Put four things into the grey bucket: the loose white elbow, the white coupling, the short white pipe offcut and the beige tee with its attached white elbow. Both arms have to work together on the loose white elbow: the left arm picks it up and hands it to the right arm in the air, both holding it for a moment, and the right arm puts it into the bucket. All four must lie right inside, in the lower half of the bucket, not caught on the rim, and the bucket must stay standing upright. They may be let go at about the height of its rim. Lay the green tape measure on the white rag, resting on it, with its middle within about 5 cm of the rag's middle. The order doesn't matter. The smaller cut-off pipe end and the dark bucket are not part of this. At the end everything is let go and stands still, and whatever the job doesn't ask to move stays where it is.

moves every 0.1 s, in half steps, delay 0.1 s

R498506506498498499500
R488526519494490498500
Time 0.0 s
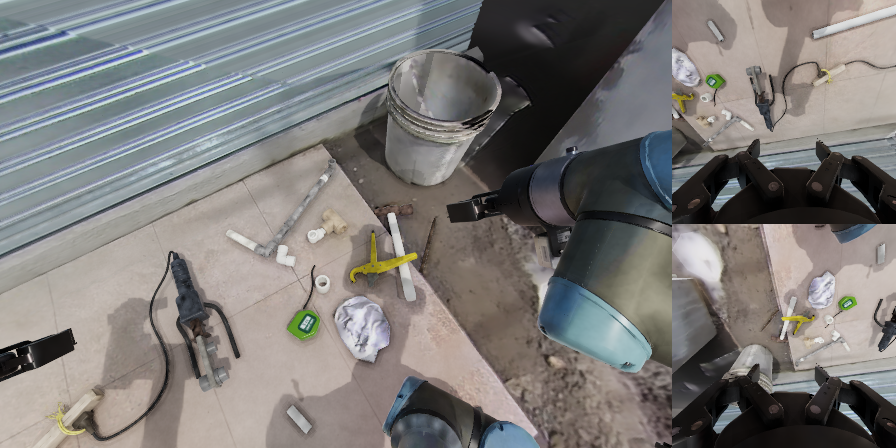C561 R557616324485587548405501469088 L397621268484589544406500467088

R472556538490478494500
R450590555484464491500
R425622563479454487500
R399650563476446484500
R372676552476440480500
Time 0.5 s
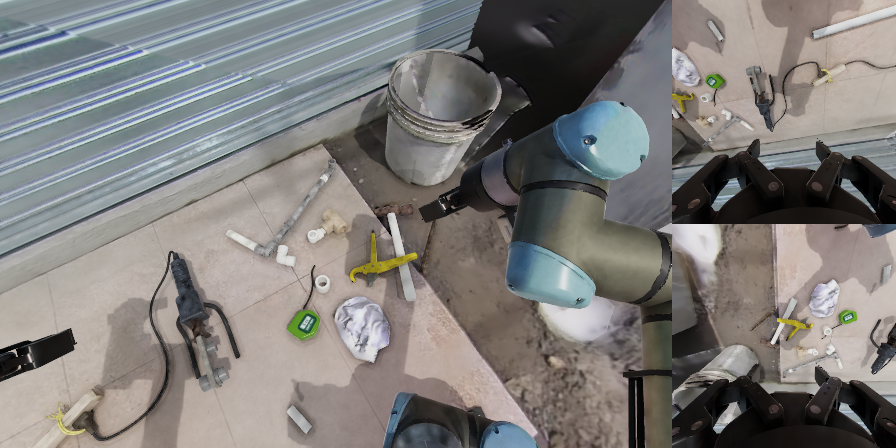C561 R547633334481592534415502447088 L397621268484589544406500467088

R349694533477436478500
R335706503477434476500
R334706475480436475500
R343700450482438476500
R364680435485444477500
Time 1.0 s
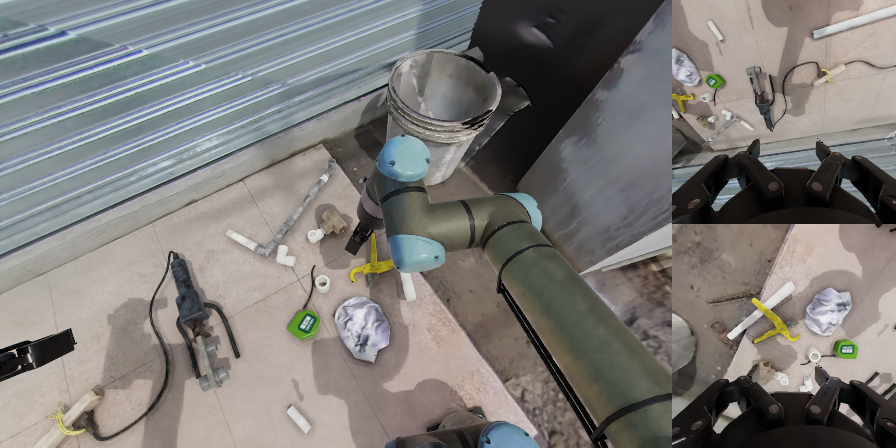C561 R512678337488599509452502412088 L397621268484589544406500467088

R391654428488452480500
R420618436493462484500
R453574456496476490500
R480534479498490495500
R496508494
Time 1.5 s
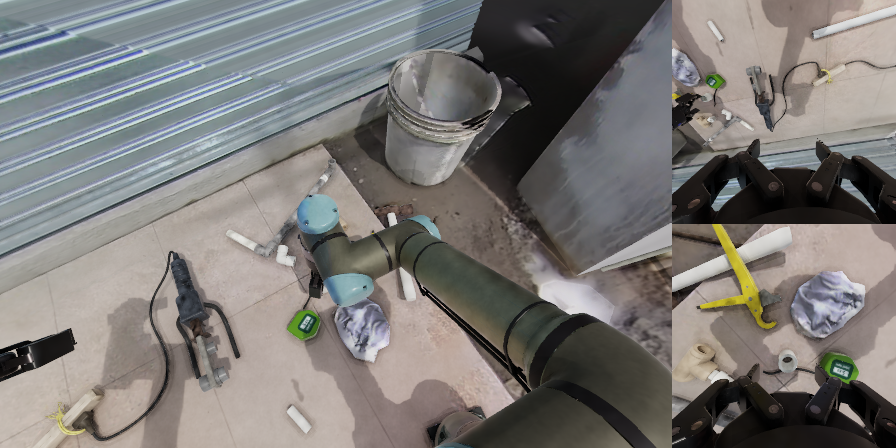C561 R492706324500600500481500402088 L397621268484589544406500467088

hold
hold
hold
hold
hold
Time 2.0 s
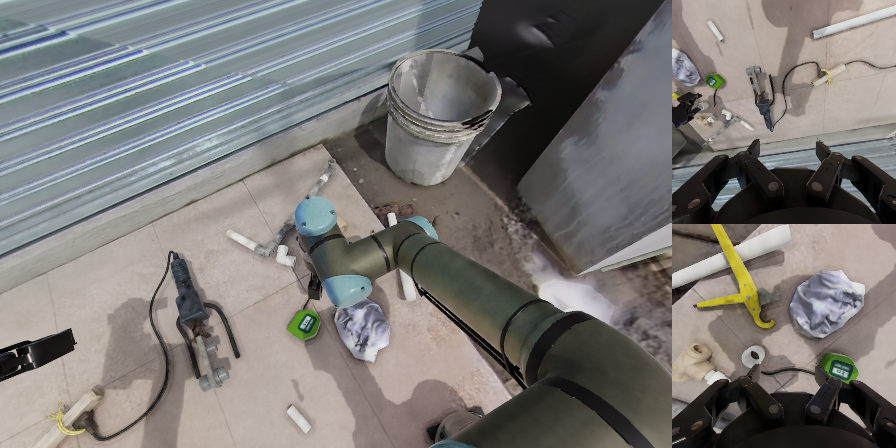C561 R491706324500600500481500402088 L397621268484589544406500467088

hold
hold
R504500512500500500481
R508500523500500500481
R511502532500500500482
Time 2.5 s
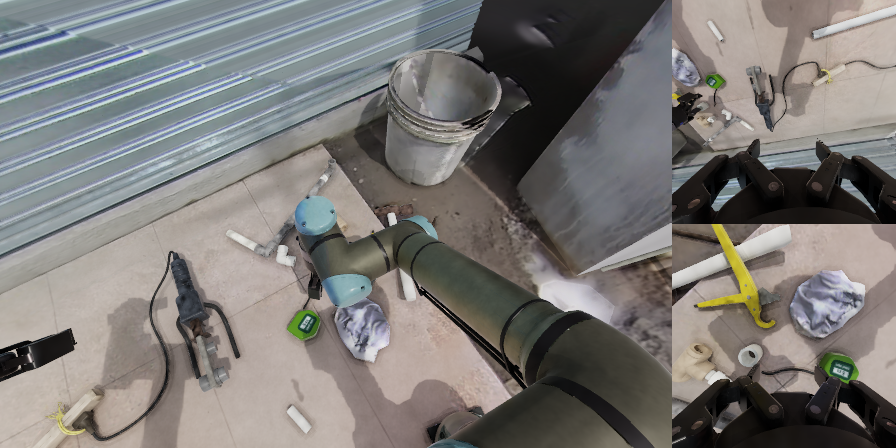C561 R492706325500600500481500402078 L397621268484589544406500467088

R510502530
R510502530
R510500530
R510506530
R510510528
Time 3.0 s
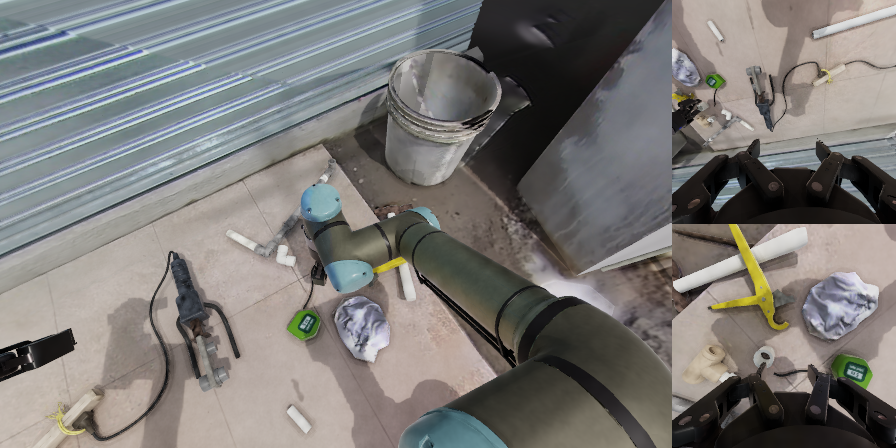C561 R494706332500600500481500402069 L397621268484589544406500467088

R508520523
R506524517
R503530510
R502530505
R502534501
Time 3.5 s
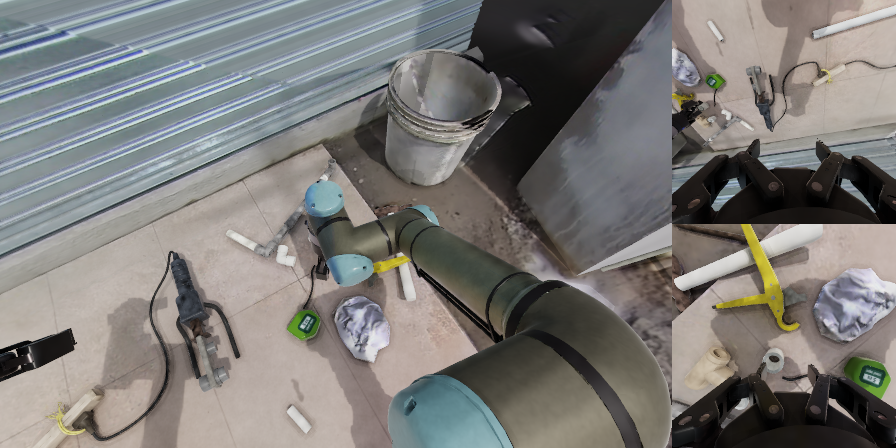C561 R495711336500600500481500402069 L397621268484589544406500467088

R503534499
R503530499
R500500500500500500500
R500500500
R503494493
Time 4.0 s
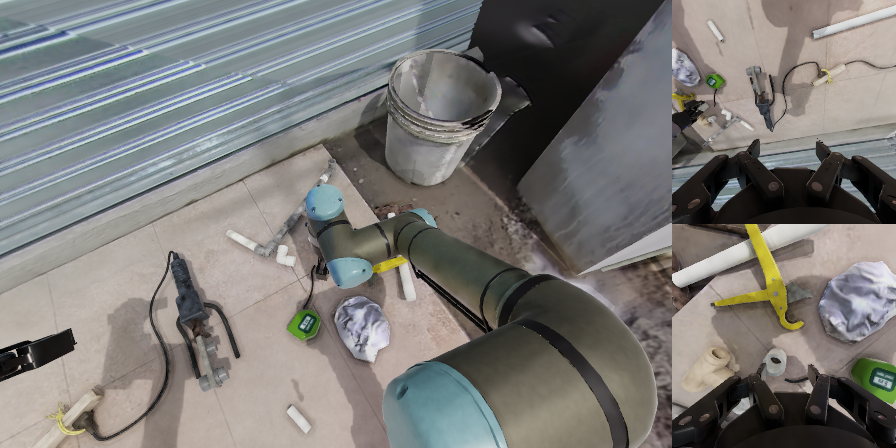C561 R495713337499600502481502402069 L397621268484589544406500467088

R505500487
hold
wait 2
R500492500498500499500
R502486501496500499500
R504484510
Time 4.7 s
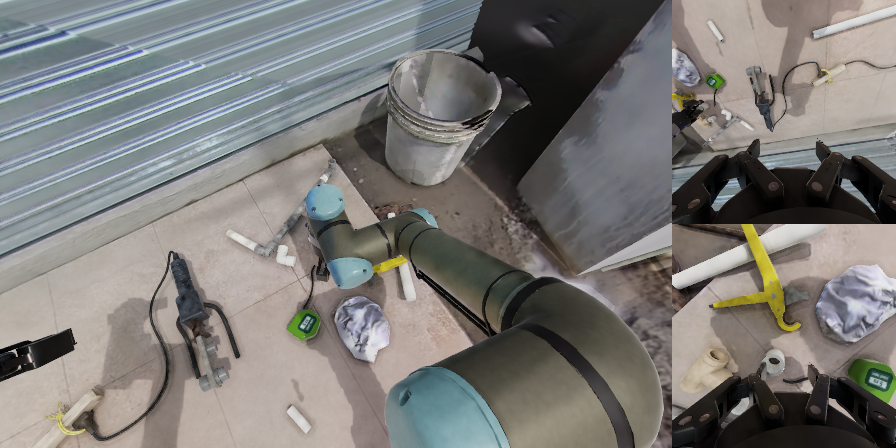C561 R495712336500600500481500402069 L397621268484589544406500467088

R508488518
R512498524
R512506524
R512516520
R506518517
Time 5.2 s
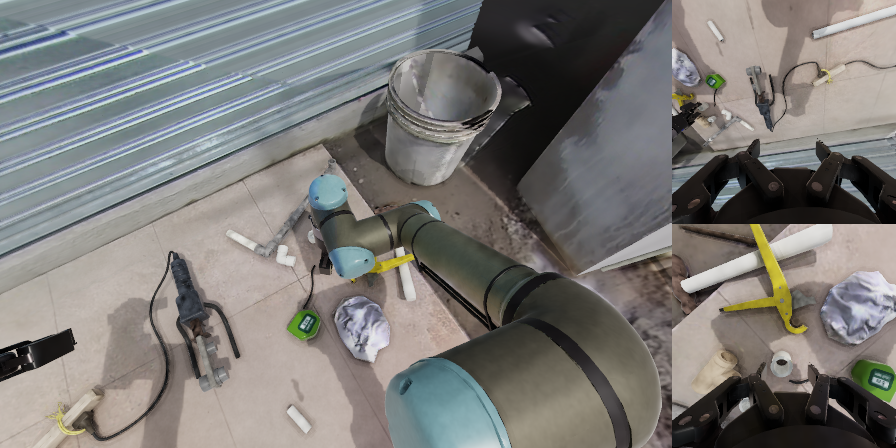C561 R497711340500600499481499402069 L397621268484589544406500467088

R503526508
R501528503
R502526501
R502524501
R503520499
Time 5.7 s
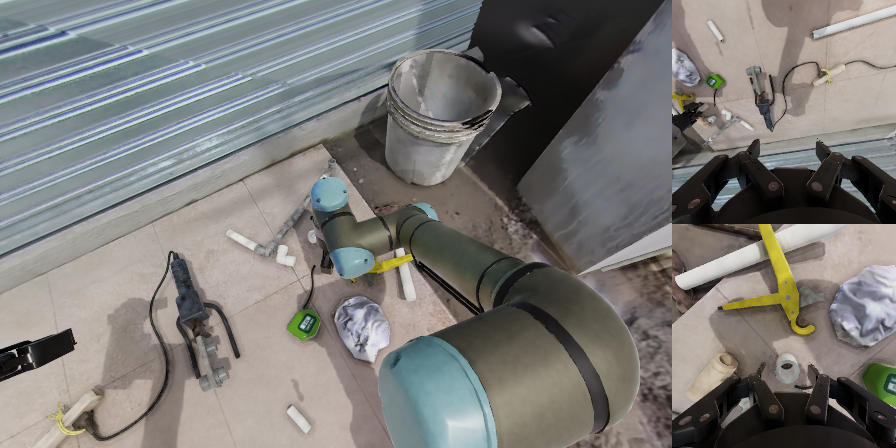C561 R498716342500600500481500402069 L397621268484589544406500467088

R501516498
R501508498500500500460
R500504500500500500460
R501502498500500500460
R500500500498500499460
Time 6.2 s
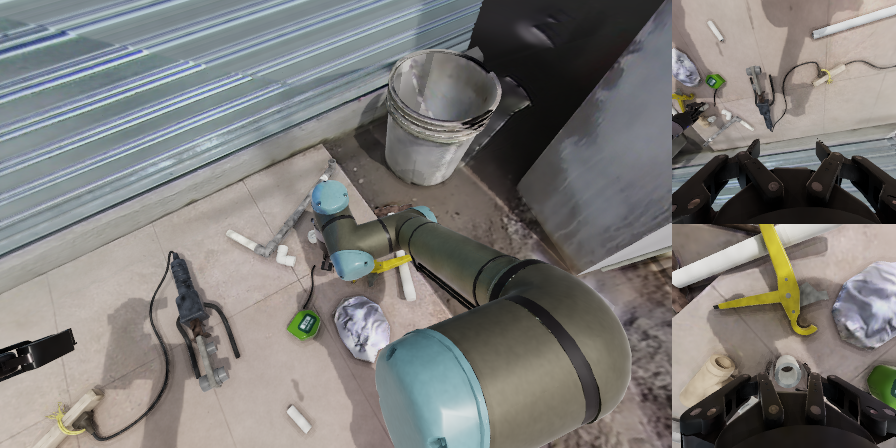C561 R498718341500600500481500402045 L397621268484589544406500467088

R500498500498500499461
R500496500500500500461
R500486500500500500461
R500476500
R500468500
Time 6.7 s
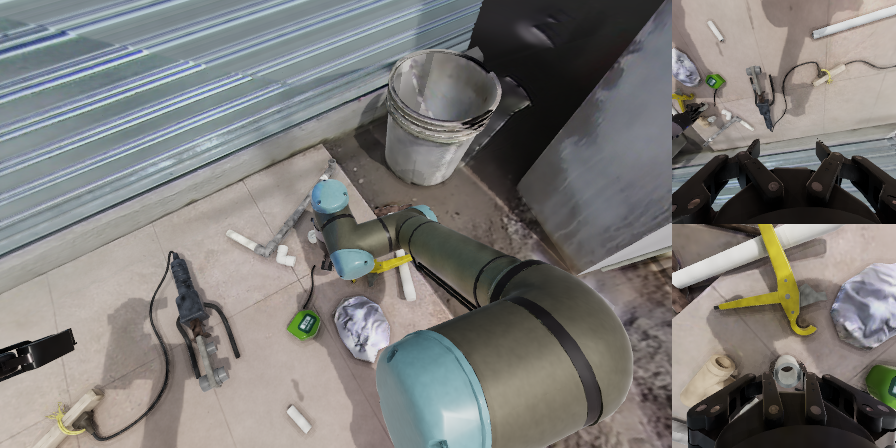C561 R498717341501600499481499402039 L397621268484589544406500467088

R499468502
R499466502
R499466502
R499472502
R499478504
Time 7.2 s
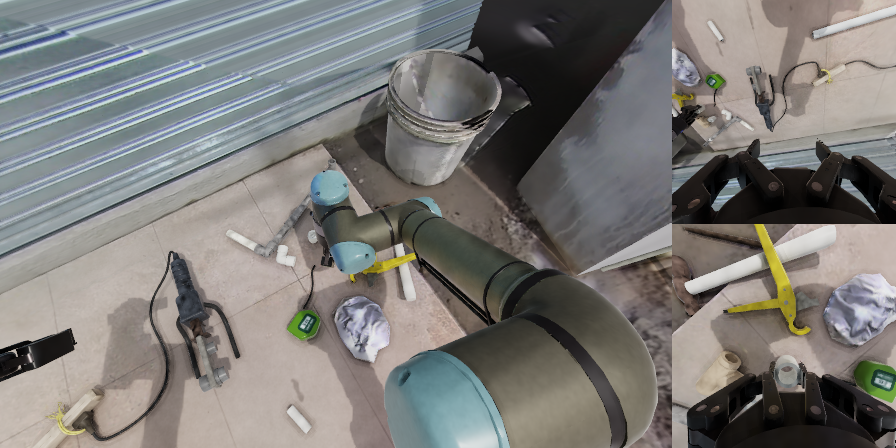C561 R498710341501600498481499402039 L397621268484589544406500467088

R499486502
R499492502
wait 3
R501492513502504501490
R506472550506514502490
R514442600510532506490
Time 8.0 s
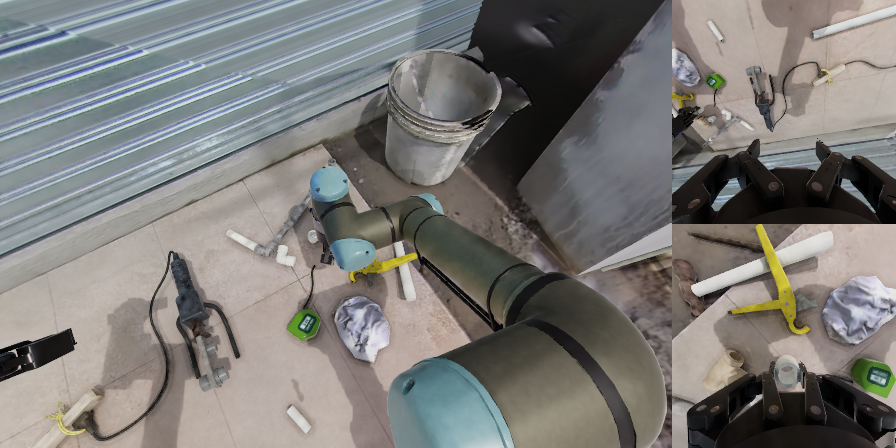C561 R498707343500600499480499402039 L397621268484589544406500467088

R527412649516548509490
R544384681522564511490
R566358703523572513490
R588338712526580517490
R610322710527582519490
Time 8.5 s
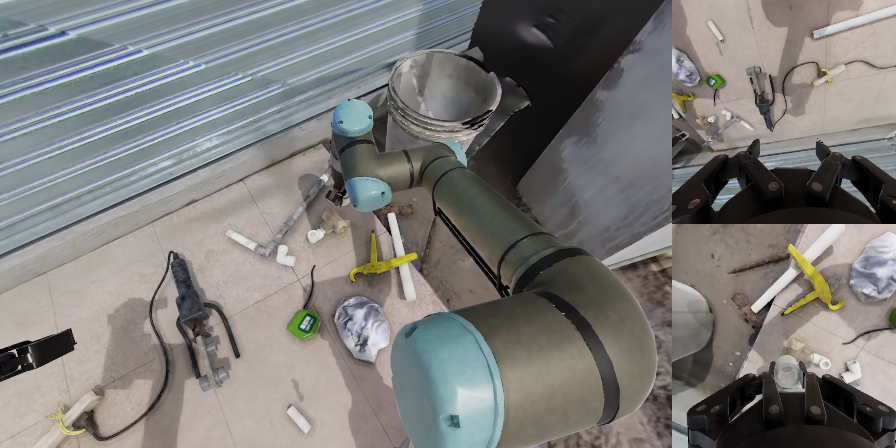C561 R507682379496599515440510421039 L397621268484589544406500467088

R627314695528584522490
R639312670526582521490
R641320642525576523490
R635336614522568520490
R619362586520556519490
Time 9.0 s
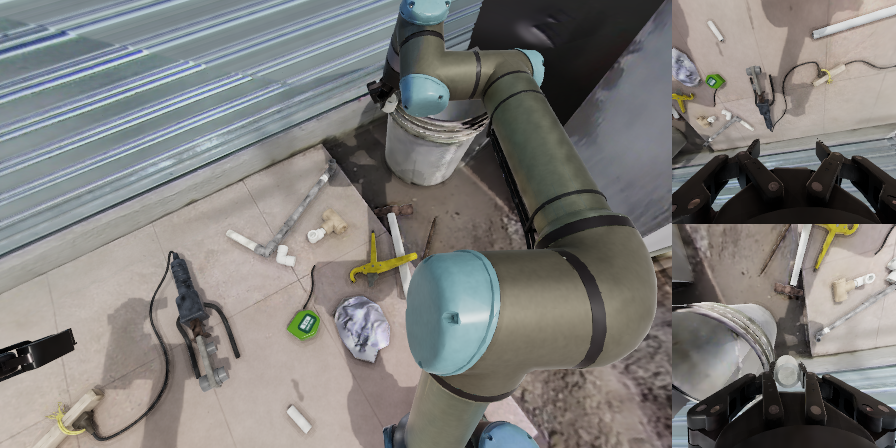C561 R537640420497592539403507475039 L397621268484589544406500467088

R591394558516542515490
R560436533509526510490
R526474515503510503490
R507498505
hold
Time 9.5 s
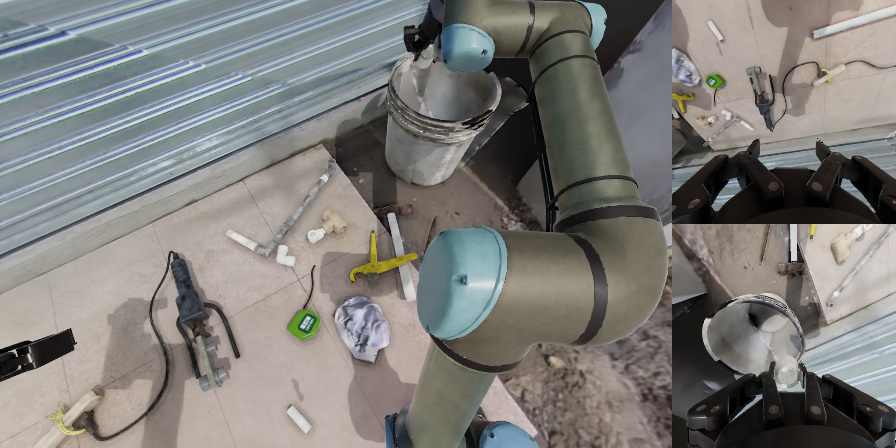C561 R552621430500588548400500500039 L397621268484589544406500467088

hold
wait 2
R517540517
R552622547
R586698566
R583686552
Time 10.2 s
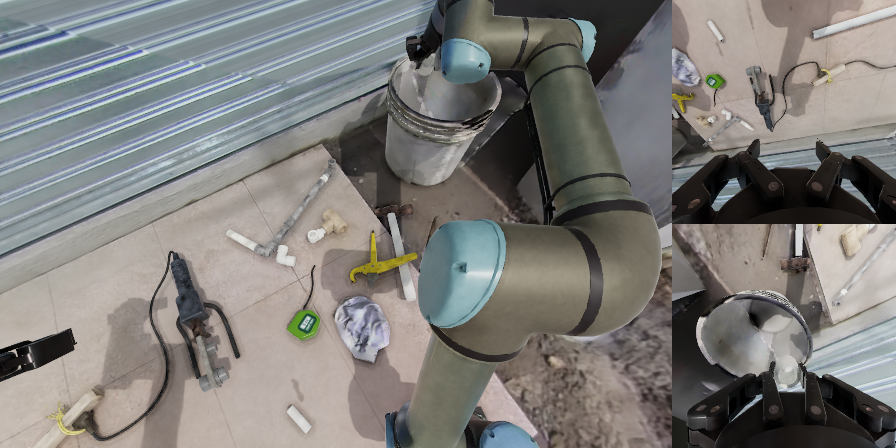C561 R557634435500588548400500500039 L397621268484589544406500467088

R546602525
R513526505
hold
hold
hold
R498490499500500500540
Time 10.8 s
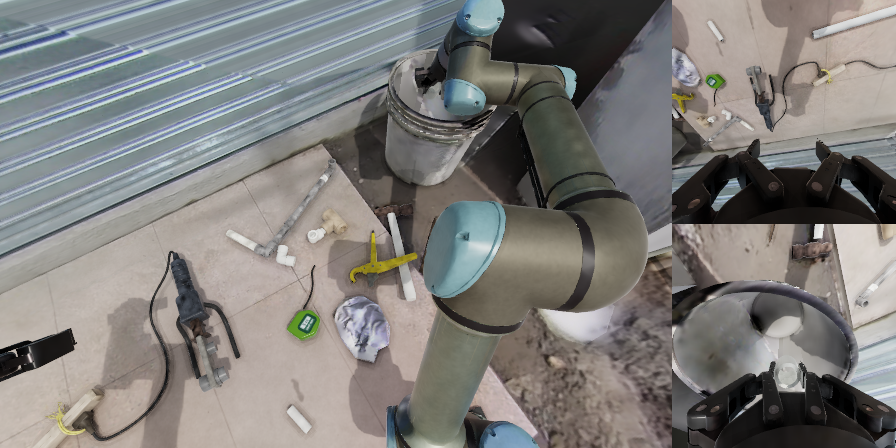C561 R565652440500588548400500500039 L397621268484589544406500467088

R494478498502500501540
R493470497502500501540
R491464494502500501540
R491464494500500500527
R491464494500500500514
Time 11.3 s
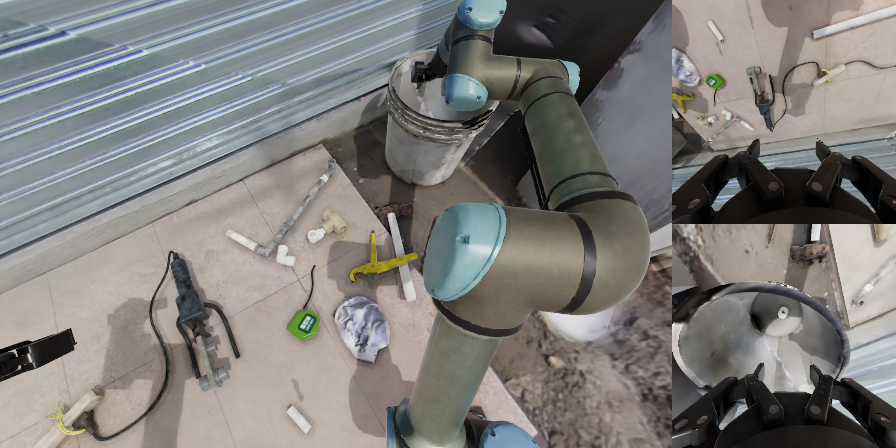C561 R564648439500588548400500500081 L397621268484589544406500467088

R493466497
R493466495
R491464494
R491464494
R491464496
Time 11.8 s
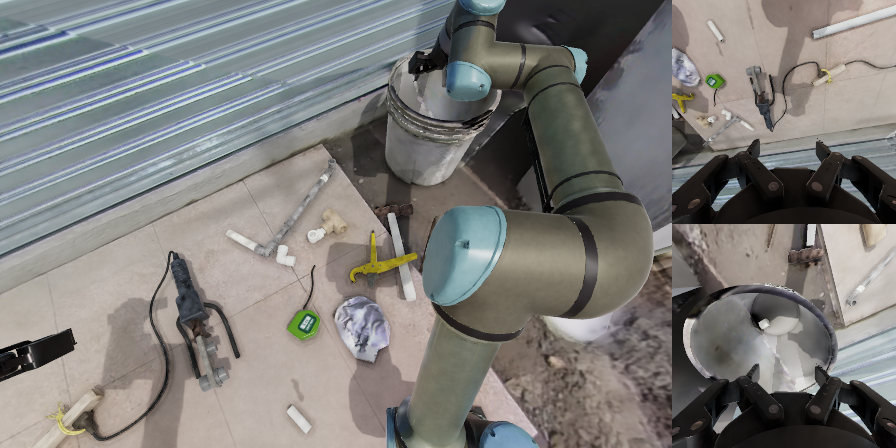C561 R563642438500588547400500500088 L397621268484589544406500467088

R493466495
R491464494
R493464495
R491464494
R493466495
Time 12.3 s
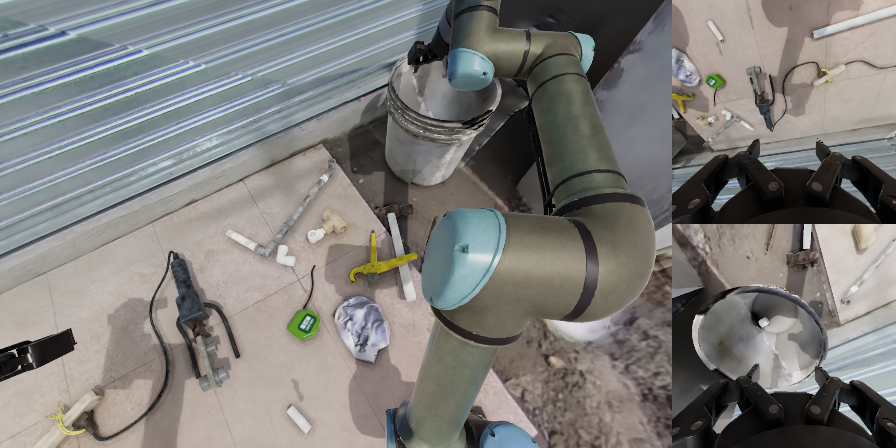C561 R561636437500588547400500500088 L397621268484589544406500467088

R491466494
R491464494
R495474496
R499484497
R500494500
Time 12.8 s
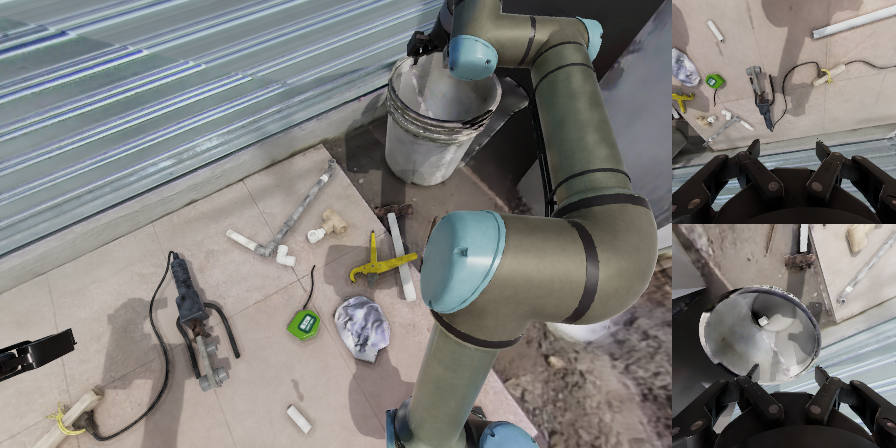C561 R560630436500588547400500500088 L397621268484589544406500467088

R500494500
R500494500
R501496498
hold
hold
hold
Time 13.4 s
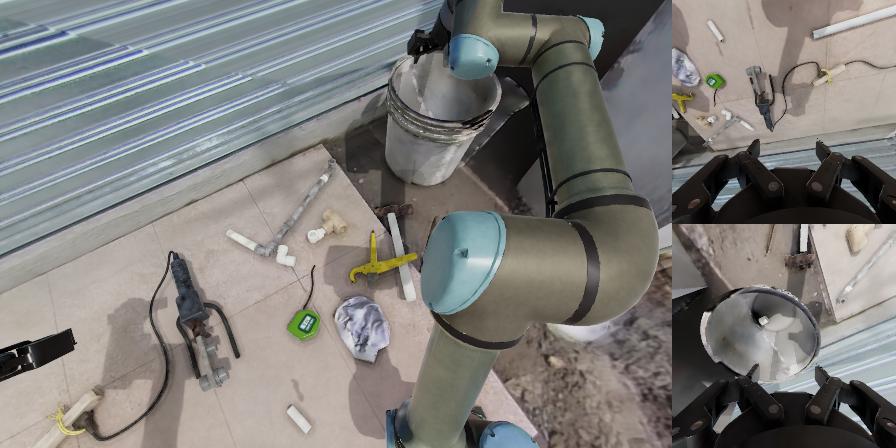C561 R560629436500588548400500500088 L397621268484589544406500467088

hold
R489508496
R456524480496502505500
R409548457492506510500
R363572428486508514500
R329596395483510515500
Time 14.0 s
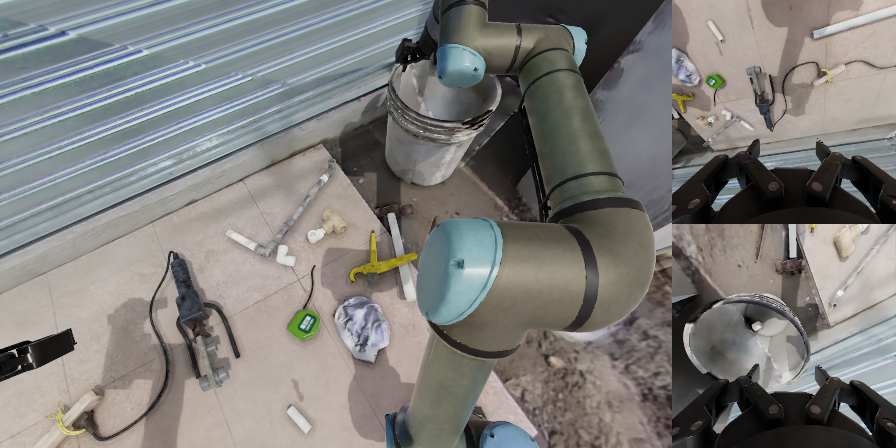C561 R550635431498589545400496502088 L397621268484589544406500467088

R308614361479512515500
R298628327475514514500
R300638293471516512500
R376590358482510508500
R389590342483510506500
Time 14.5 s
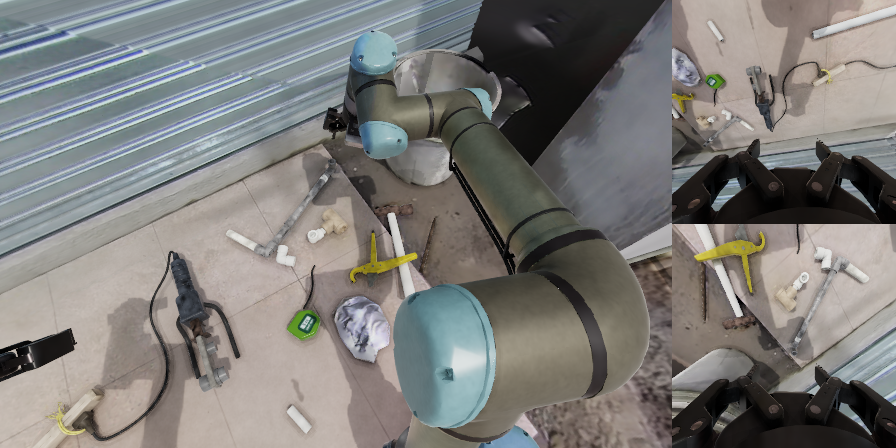C561 R507662396492596528402487514088 L397621268484589544406500467088

R388604305480512503500
R401594323482512502500
R427584322483512500500
R437594296481514499500
R445584319484510498500
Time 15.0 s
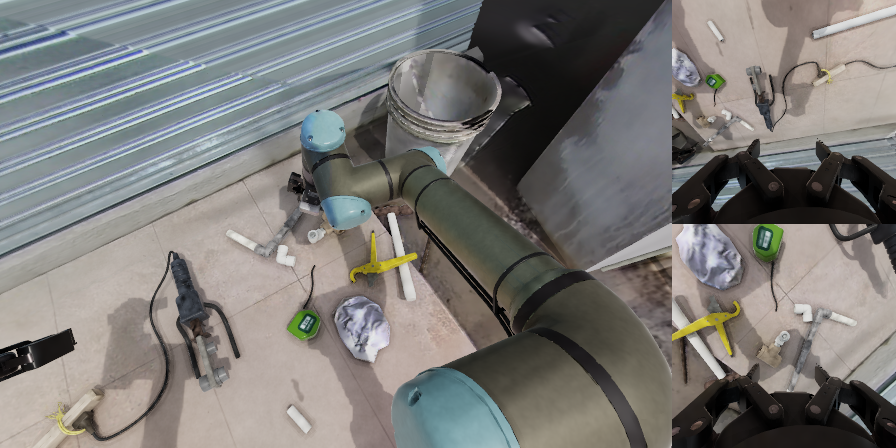C561 R487683357492598516404488525088 L397621268484589544406500467088

R466574331486512497500
R482576323485512494500
R488596269482514491500
R503574314487512490500
R511554360492508493500
